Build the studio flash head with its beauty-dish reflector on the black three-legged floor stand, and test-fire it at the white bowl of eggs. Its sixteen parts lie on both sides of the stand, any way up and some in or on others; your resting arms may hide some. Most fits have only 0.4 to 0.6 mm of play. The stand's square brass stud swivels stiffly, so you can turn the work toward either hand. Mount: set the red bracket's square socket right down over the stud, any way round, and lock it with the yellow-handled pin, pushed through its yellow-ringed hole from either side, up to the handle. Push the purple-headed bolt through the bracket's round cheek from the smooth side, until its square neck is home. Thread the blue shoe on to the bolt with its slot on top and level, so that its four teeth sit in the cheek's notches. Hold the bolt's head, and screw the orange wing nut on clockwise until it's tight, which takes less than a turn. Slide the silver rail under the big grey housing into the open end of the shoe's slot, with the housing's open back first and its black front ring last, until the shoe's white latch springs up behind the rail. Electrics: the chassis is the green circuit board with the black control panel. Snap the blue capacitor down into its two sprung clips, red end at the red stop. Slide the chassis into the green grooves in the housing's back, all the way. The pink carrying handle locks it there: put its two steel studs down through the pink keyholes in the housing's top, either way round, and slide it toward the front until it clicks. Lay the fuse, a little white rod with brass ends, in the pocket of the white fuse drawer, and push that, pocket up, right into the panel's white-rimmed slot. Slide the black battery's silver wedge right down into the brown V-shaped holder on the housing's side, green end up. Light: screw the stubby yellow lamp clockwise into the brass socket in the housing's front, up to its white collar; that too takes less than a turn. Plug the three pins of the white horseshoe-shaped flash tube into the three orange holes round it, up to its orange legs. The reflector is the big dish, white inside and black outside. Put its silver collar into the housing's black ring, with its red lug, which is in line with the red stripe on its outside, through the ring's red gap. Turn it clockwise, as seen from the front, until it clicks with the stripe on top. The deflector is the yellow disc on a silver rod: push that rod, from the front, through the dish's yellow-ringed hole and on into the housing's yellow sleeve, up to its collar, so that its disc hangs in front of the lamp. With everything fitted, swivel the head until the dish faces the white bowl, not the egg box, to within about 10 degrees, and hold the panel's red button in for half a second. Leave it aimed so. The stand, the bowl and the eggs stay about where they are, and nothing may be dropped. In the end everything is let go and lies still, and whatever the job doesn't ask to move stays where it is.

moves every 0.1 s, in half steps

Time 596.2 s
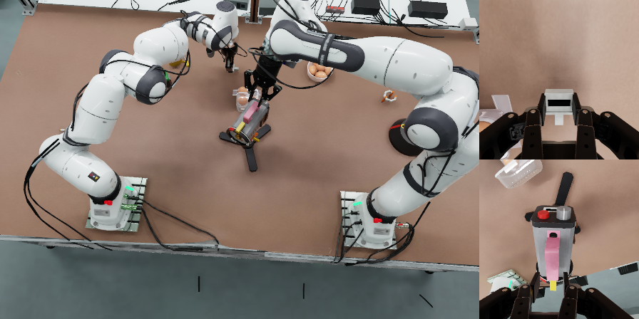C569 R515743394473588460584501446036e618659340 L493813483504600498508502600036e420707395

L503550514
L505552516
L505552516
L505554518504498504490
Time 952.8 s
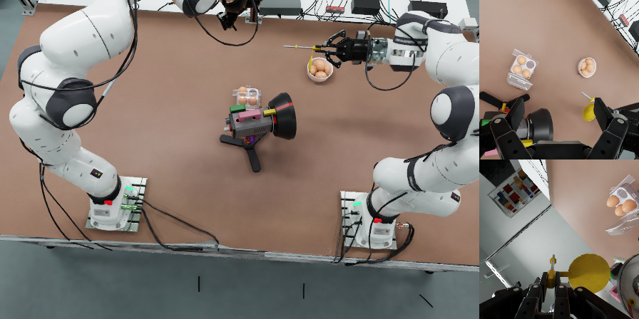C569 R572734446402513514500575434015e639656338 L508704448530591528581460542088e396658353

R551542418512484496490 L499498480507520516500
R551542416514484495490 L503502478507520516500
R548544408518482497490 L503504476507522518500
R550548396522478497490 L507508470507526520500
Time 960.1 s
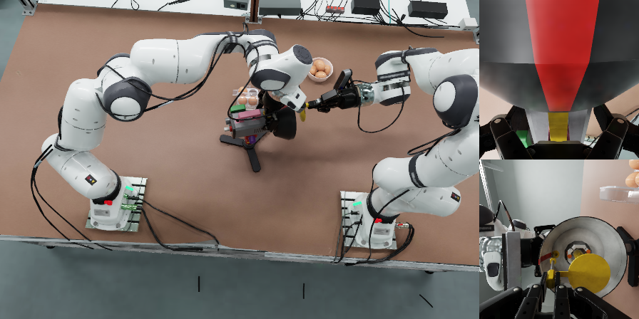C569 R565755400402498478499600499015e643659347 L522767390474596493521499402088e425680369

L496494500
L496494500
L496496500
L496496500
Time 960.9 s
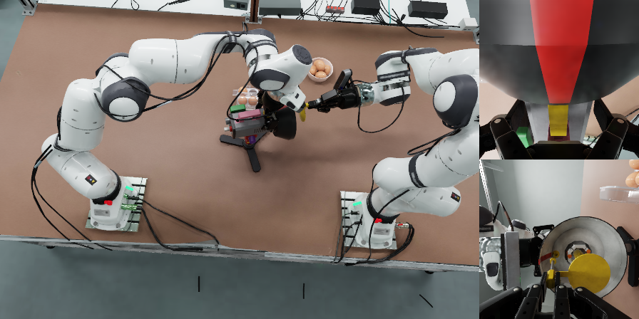C569 R565755400402498478498600499015e643659347 L521766390474596494522500402088e424679368

L502502500498500500460
L502502500498500500460
L502502500498500500460
L502502500498500500460
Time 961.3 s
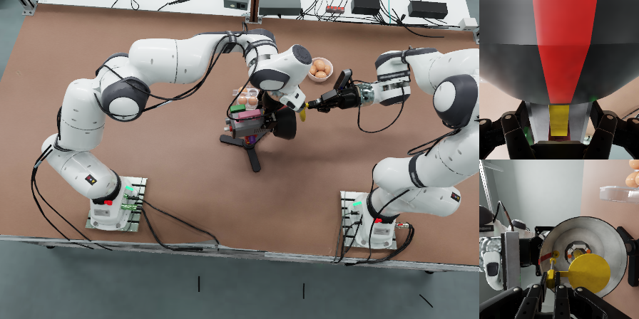C569 R565755400402498478498600499015e643659347 L521766390474596494522500402075e424679368

L502502500498500500460
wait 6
L502508498
L504516498
L504516498
L504522498
L504528498496500502490
L504530498
L504536498
L504542496
L504544496
L504544496
L504544496
L504544496
L504544496
L504544496
L504544496
L504544496
L504544496
R498504500 L504544496
R498506500500500498490 L504544496
R496506498 L504544496
R494506498 L504544496
R492506498 L504544496
R490506498 L504544496
R490506498 L504544496
R490506500 L504544496
R492506500 L504544496
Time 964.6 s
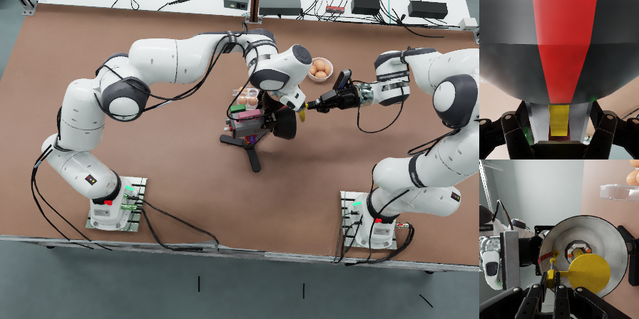C569 R565755399403498477498600499015e643659347 L521766390474596494522500402075e424679368

R492506502 L504544496
R492506502 L504544496
R492506502 L504544496
R494506502 L504544496
R494504502 L504544496
R494502502 L504544496
R496500502 L504544496
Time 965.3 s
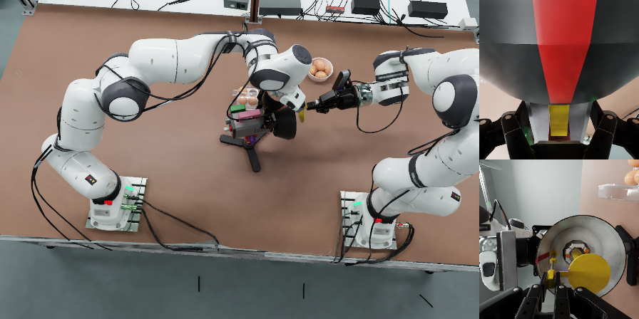C569 R564756399403499477500600499015e643659347 L521766390474596494522500402075e424679368

R496498502 L504544496
R496498502 L504544496
L504544496
L504544496
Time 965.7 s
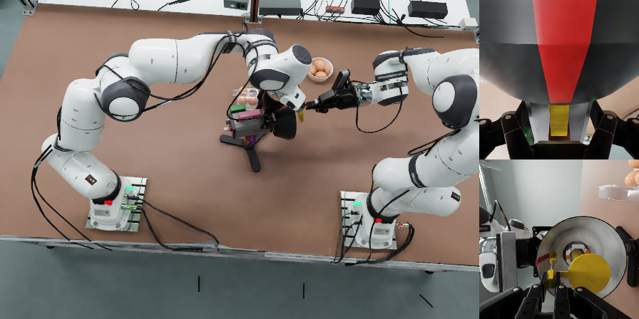C569 R564756399402499478499600499015e643659347 L521766390474596494522500402075e424679368

L504544496
L504544496
L504544496
R500500498 L504544496
R496500496 L504544496
R494500496 L504544496
R492500496 L504544496
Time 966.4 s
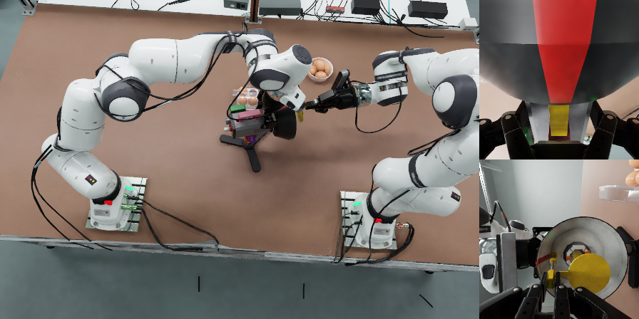C569 R563756399402499478499600499015e643659347 L521766390474596494522500402075e424679368

R490500496 L504544496
R490500496 L504544496
R490500494 L504544496
R490500494 L504544496
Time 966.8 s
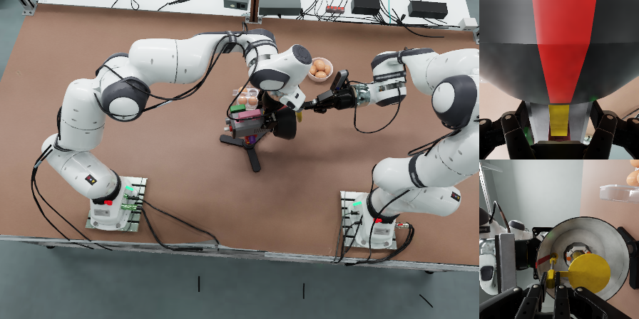C569 R562756399402499478499600498015e642659347 L521766390474596494522500402075e424679368

R488500494 L504544496
R488500494 L504544496
R486500495 L504544496
R488500494 L504544496
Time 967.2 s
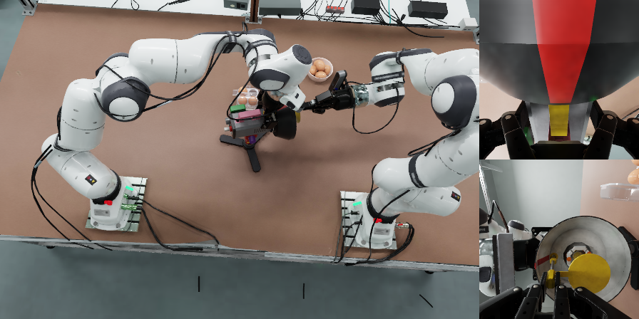C569 R560756399402498478499600498015e642659347 L521766390474596494522500402075e424679368

R490500496 L504544496
R494500496 L504544496
R496500496 L504544496
R498500498 L504544496
R498500498 L504544496
L504544496
L504544496
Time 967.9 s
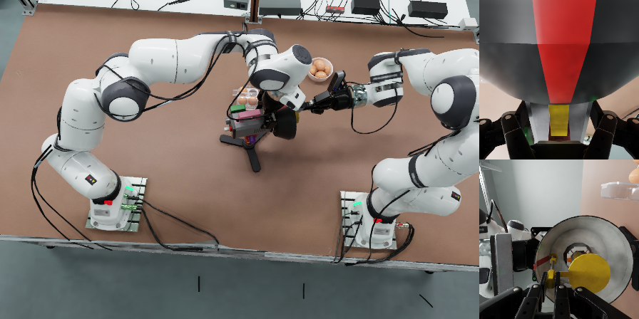C569 R559756398402498478499600498015e642659348 L521766390474596494522500402075e424679368

L504544496
L504544496
L504544496
L504544496
R494498496 L504544496
R486498493 L504544496
R482498491 L504544496
R480498491 L504544496
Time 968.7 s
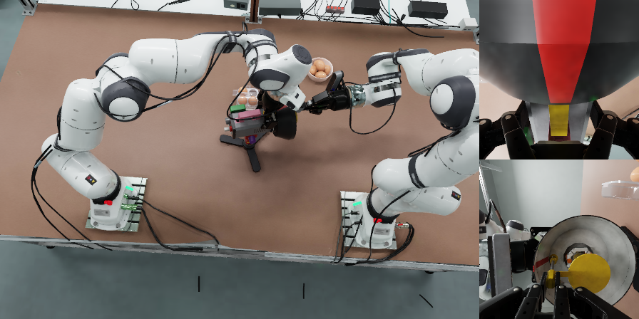C569 R557756398402498478499600498015e641659348 L521766390474596494522500402075e424679368

R480498491 L504544496
R480498491 L504544496
R480498491 L504544496
R480498491 L504544496
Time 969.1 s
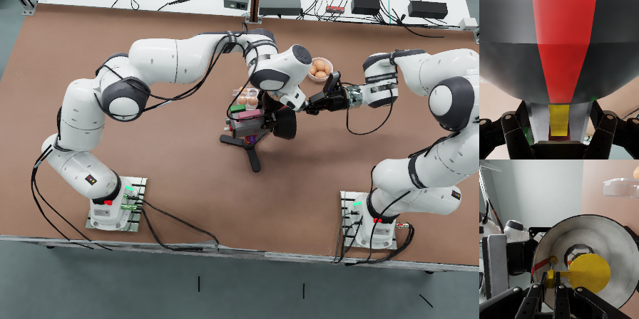C569 R554756397402498478499600498015e640659347 L521766390474596494522500402075e424679368

R482498491 L504544496
R482498489502498498490 L504544496
R484498489 L504544496
R486498489 L504544496
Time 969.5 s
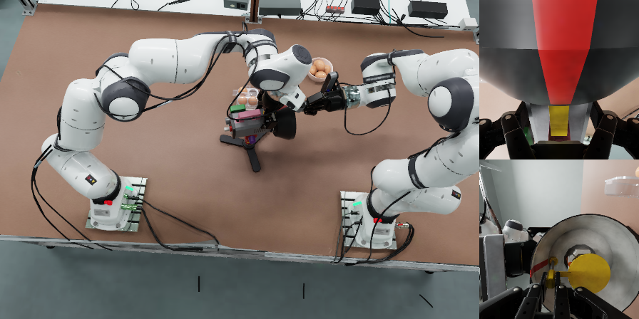C569 R553755397402498478499600498015e639659347 L521766390474596494522500402075e424679368

R483498487502496500490 L504544496
R481498485 L504544496
R481498485 L504544496
R483498485 L504544496
R483498485 L506544496
R483498485 L506544496
R483498485 L506544496
R483498485 L506544496
R483498485 L506544496
R483498485 L506544496
R483498485 L506544496
R483498485 L506544496
R492498492502498500490 L506544496
R500500498500500500490 L506544496
R500500498500500500519 L506544496
R500500498500500500519 L506544496
R500500498500500500519 L506544496
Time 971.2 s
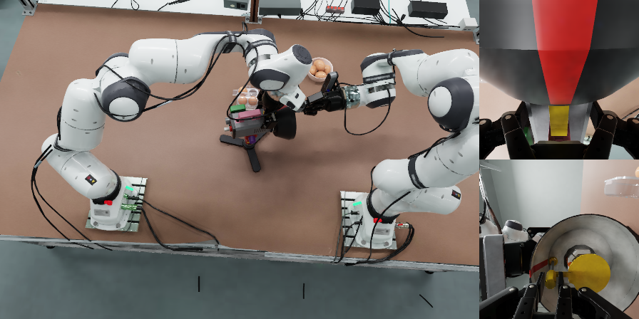C569 R552756397402499478499600498028e639659347 L521766390474596494522500402075e424679368

R500500498500500500511 L504544496
L504544496
L504544496
L504544496
L504544496
L504544496
L504544496
L504544496
L504544496
L504544496
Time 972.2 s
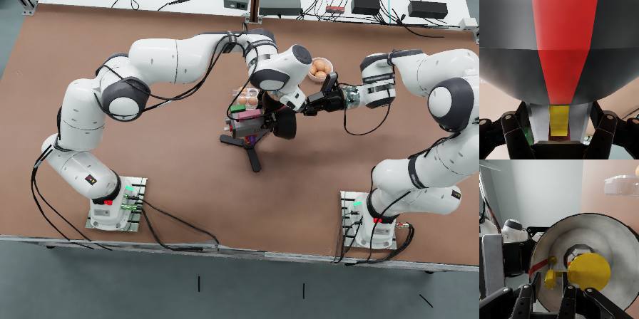C569 R552756397402499478499600498034e639659347 L521766390474596494522500402075e424679368

L504544496
L504544496
R510498502 L504544496
R520500503 L504544496
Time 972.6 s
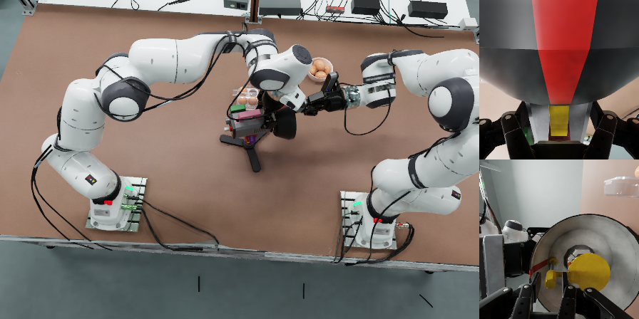C569 R553756397402499479499600498034e640659347 L521766390474596494522500402075e424679368

R540500506 L504544496
R560500508 L504544496
R582500509 L504544496
R596498510 L504544496
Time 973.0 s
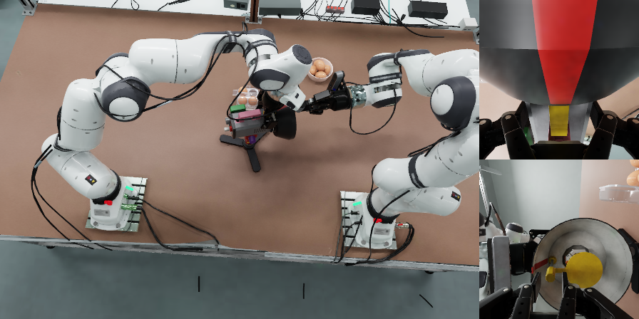C569 R560756399402499481500600498034e642659347 L521766390474596494522500402075e424679368

R576496507 L504544496
R570494509500494502500 L504544496
R560496508502492502500 L504544496
R556496506502490500500 L504544496
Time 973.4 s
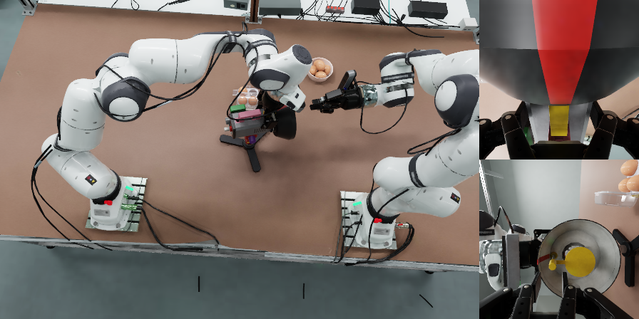C569 R569756401402499482499600498034e644659347 L521766390474596494522500402075e424679368

R546498506500490502500 L504544496
R542498506500490502500 L504544496
R538500504498490502500 L504544496
R538500504498490502500 L504544496
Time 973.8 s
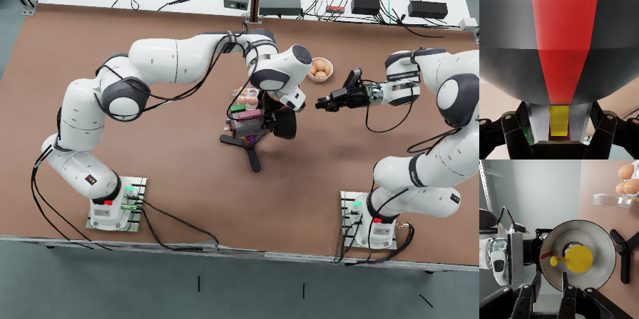C569 R574756402402500481500600499034e646659347 L521766390474596494522500402075e424679368

R536502505498492502500 L504544496
R534502505498492502500 L504544496
R534502505496492502500 L504544496
R534502503496492502500 L504544496
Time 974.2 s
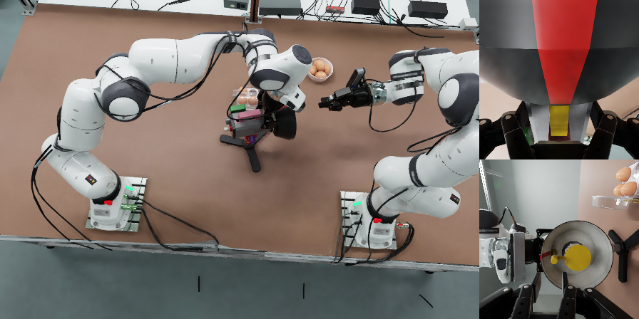C569 R577756403402500482500600500034e646659346 L521766390474596494522500402075e424679368

R530502503496490504500 L504544496
R524502503496490504500 L504544496
R520504501496490504500 L504544496
R516506501496490502500 L504544496
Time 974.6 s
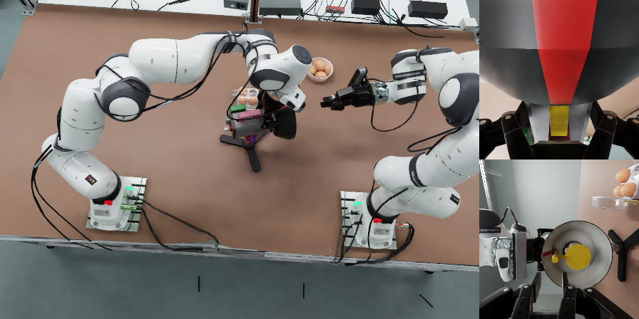C569 R579755403402500482500600500034e647659346 L521766390474596494522500402075e424679368

R516506501496492502500 L504544496
R516506501496492502500 L504544496
R512506504494494504500 L504544496
R508506504494494504500 L504544496
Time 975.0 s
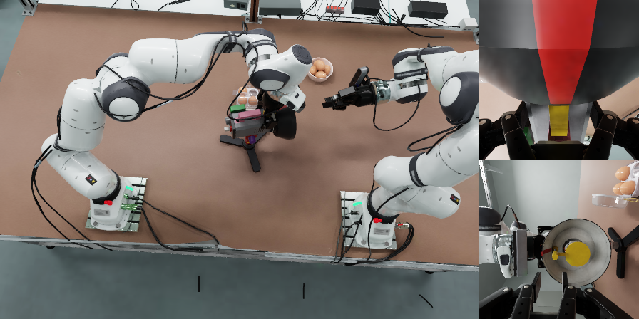C569 R581755403402500479500600500034e648660348 L521766390474596494522500402075e424679368

R500506502496496502500 L504544496
R496504502 L504544496
R494500500 L504544496
R496498496 L504544496
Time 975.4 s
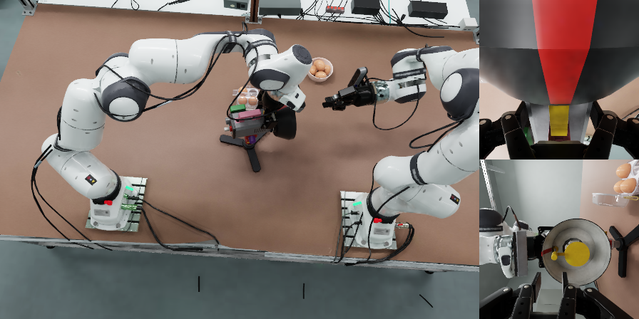C569 R581756404403498478498600498034e650661351 L521766390474596494522500402075e424679368

R498496496 L504544496
R500496496 L504544496
R500496496 L504544496
R502496496 L504544496
R502496496 L504544496
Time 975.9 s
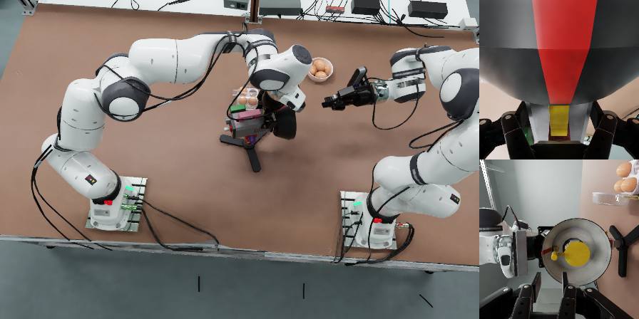C569 R581756404403498477498600498034e650661351 L521766390474596494522500402075e424679368

R500496496 L504544496
R500498496 L504544496
R500500494 L504544496
R500502494 L504544496
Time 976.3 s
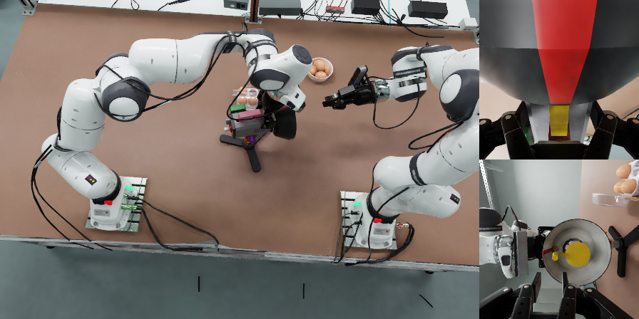C569 R581755404403499478499600499034e649661350 L521766390474596494522500402075e424679368

R498502494 L504544496
R498504494 L504544496
R498502496 L504544496
R500502500 L504544496
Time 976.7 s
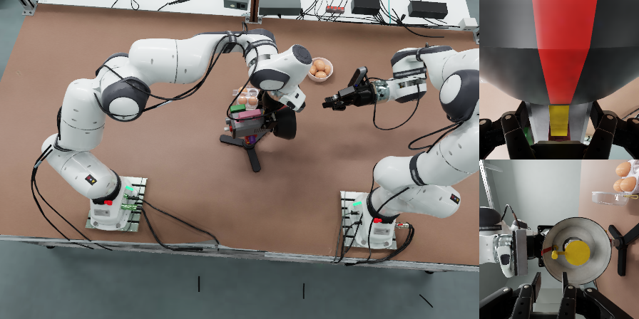C569 R581756403403499477499600498034e649661349 L521766390474596494522500402075e424679368

L504544496
L504544496
L504544496
L502536498496486502490
L498530500498470502490
L496530504498458502490
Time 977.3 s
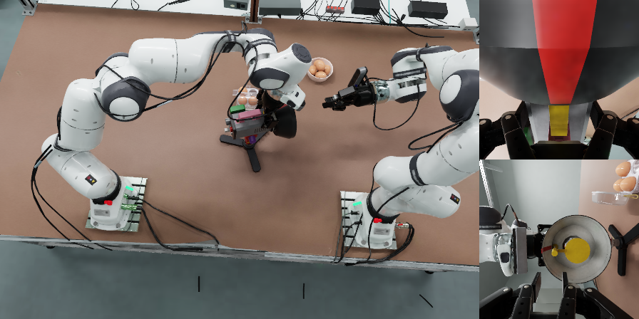C569 R581756403403499477499600498034e649661349 L521766390474596492528500404075e424680369

L496530506498452502490
L494530506498450502490
L494530504498450502490
L492530504500450502490
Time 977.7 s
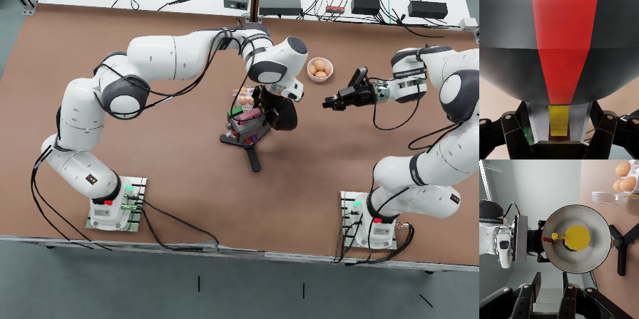C569 R581756403403499478499600498034e649661349 L521766392477596486549499413075e423680370

L492530504500450502490
L490530502500450502490
L488530502500450500490
L492534502502464500490
